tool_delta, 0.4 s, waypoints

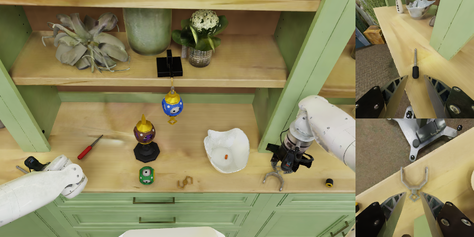R 388 860 505, 0 100 0, -88 0 48, 34. L -463 869 461, -63 69 36, 49 0 87, 36. Camera 909, 2 76 65, 100 -2 0

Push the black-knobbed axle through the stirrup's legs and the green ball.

R500500520500500500501 L498499521500500501501
